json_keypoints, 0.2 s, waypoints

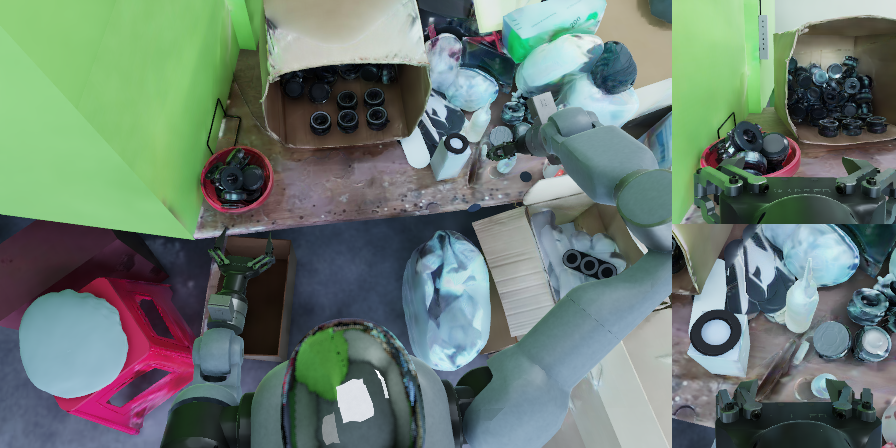R 590 -433 137, 35 11 -93, 27 -96 -1, 73. L 421 198 156, 96 -17 -24, -18 -98 0, 103. Camera 33 9 1257, 33 -1 -94, -7 -100 -1
{"right": {"points": [548.3, -446.4, 249.1, 577.8, -388.2, 138.1, 602.9, -478.0, 136.9]}, "left": {"points": [306.7, 218.3, 184.4, 410.5, 137.2, 155.4, 432.2, 258.5, 155.8]}}

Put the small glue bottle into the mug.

{"right": {"points": [555.0, -488.0, 238.6, 573.1, -431.7, 124.0, 603.1, -521.2, 123.6]}}
